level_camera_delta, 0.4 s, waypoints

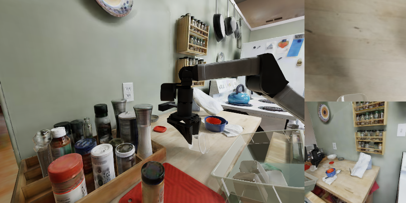R 157 237 424, 0 100 3, 69 -2 72, 48. Camera 289, 0 20 98, 100 1 0

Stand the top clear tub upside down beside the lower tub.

R474462522534510536489
